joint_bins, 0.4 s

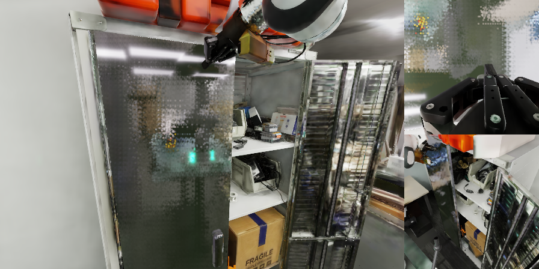R joints 17 -17 -1 -121 -4 167 2, 636 187 652, 84 24 -48, -27 96 1, 0. Camera 162 450 545, 86 -46 -21, -47 -88 0

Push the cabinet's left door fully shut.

129 132 127 132 129 126 128 1
